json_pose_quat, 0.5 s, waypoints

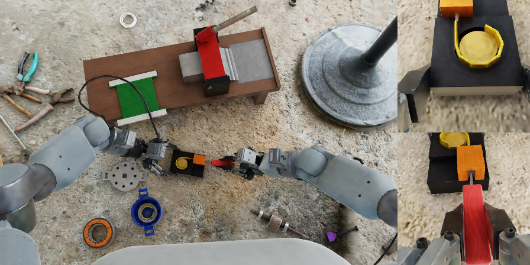R 361 -69 31, 18 79 -58, 97 -22 0, 18. L 374 56 15, -16 -74 -65, -98 22 -2, 70. Camera 104 7 1197, 29 -2 -96, -5 -100 0
{"right": {"position": [0.361, -0.069, 0.031], "rotation": [0.286, -0.696, -0.554, -0.358], "gripper": 0.018}, "left": {"position": [0.374, 0.056, 0.015], "rotation": [0.321, 0.565, -0.712, 0.266], "gripper": 0.070}}

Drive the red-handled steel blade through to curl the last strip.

{"right": {"position": [0.364, -0.048, 0.036], "rotation": [0.291, -0.691, -0.555, -0.362], "gripper": 0.000}, "left": {"position": [0.368, 0.061, 0.009], "rotation": [0.318, 0.569, -0.713, 0.257], "gripper": 0.029}}
